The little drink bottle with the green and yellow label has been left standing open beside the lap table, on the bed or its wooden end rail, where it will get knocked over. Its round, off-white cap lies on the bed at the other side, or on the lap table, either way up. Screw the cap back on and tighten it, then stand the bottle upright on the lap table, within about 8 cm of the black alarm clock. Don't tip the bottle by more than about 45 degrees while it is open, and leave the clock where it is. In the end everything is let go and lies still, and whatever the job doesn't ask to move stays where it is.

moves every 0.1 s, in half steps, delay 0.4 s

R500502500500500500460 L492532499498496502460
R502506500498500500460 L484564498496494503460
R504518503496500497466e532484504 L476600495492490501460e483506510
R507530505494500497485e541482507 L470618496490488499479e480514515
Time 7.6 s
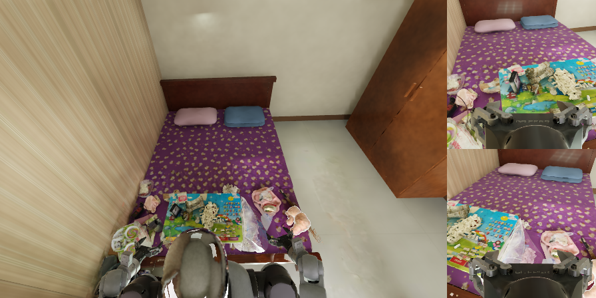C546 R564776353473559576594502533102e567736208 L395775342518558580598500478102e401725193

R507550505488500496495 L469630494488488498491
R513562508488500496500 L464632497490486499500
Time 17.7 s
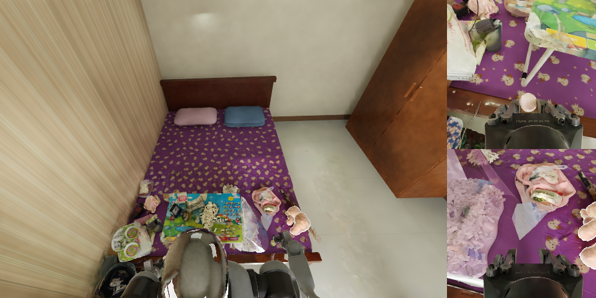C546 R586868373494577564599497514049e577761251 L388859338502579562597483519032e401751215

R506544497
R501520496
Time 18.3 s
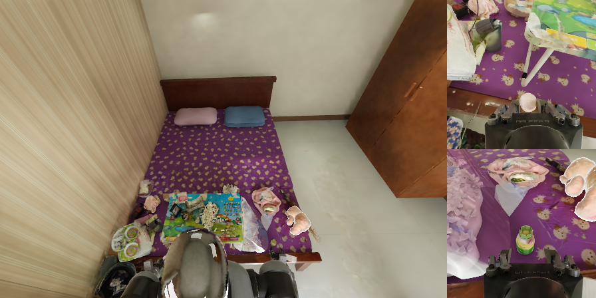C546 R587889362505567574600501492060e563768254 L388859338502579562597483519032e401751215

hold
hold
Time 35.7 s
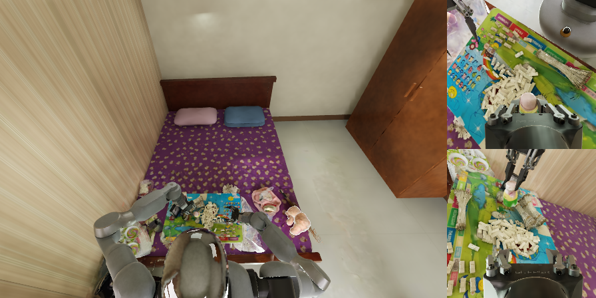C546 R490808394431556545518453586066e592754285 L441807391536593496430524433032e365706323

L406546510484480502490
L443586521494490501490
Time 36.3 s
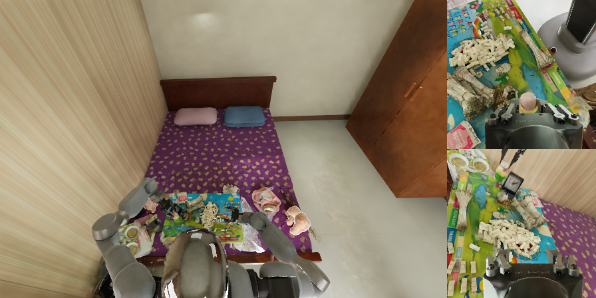C546 R490809393431556545518453586066e591755285 L407815392542589480456500410032e367710324

L494516499
L494508497
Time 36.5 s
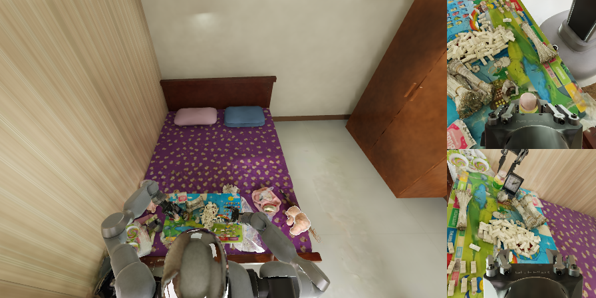C546 R490809393431556545518453586066e591755285 L406821393542589480457500410032e371714326

L497506496
L497504496
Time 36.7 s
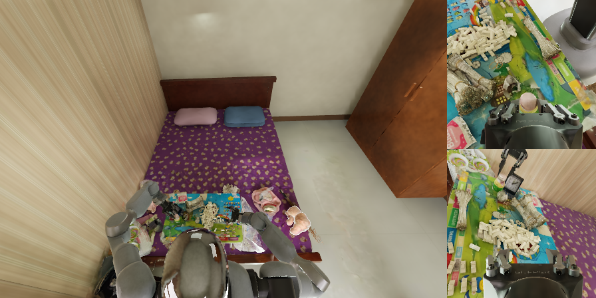C546 R490809393431556545518453586066e591755285 L406824394542589480457500410032e373715328

L497504496
L497504496
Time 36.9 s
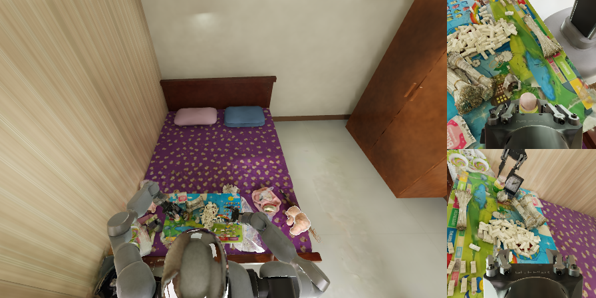C546 R490809393431556545518453586066e591755285 L406824394542589480457500410032e374716328

L497504496
L497504496
L497504496
L497504496
L497504496
L497504496
L497504496
L499504496500500502519
L497504496500500502519
L499502496500502500516
L503494504500500498505
L503494506
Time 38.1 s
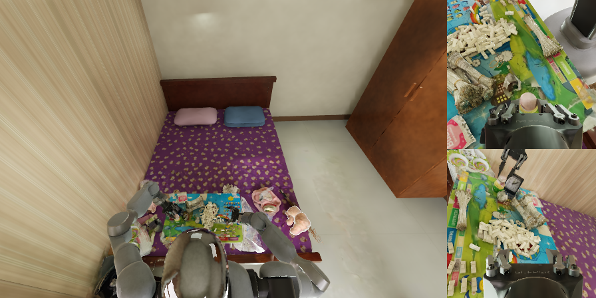C546 R490809393431556545518453586066e591755285 L406824394541589480458500409033e374716328

L503496506
L504496503
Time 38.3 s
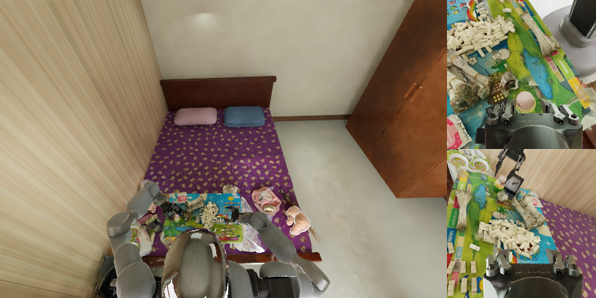C546 R490809393431556545518453586066e591755285 L405825393541589480457499410049e374716328

hold
hold
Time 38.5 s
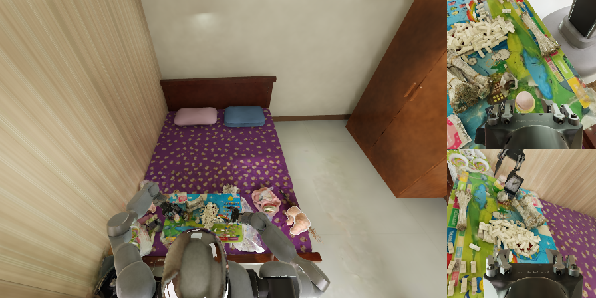C546 R490809393431556545518453586066e591755285 L405825393541589480457499409049e374716328

L491484505
L485468508
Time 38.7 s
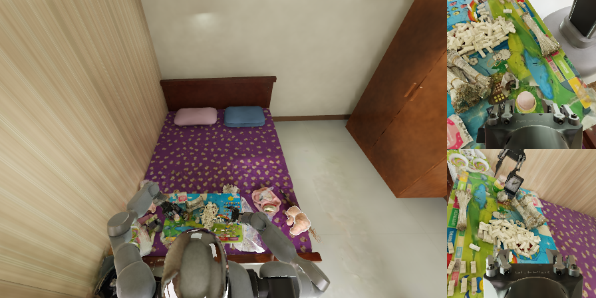C546 R490809393431556545518453586066e591755285 L405825393541589480457499410049e374716328

L474442513
L471424508
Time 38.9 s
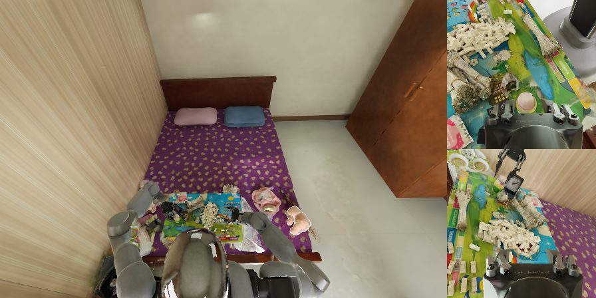C546 R490809393431556545518453586066e591755285 L406825393541589480457499410049e374715328

L472412500
L477408491
